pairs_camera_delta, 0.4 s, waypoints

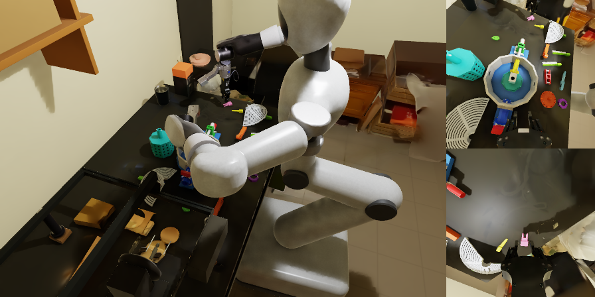R 10 -282 1614, 0 71 70, -41 -64 65, 34. L -88 44 1187, 16 41 90, 99 -7 -14, 31. Camera 976, 0 -72 -69

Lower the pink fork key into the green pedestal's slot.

R: position x=+0 y=+30 z=+36 rotation rx=+1.0 ry=+3.9 rz=-0.4 grip=+1 | L: position x=+0 y=+1 z=+0 rotation rx=-0.1 ry=-0.1 rz=+0.1 grip=+1
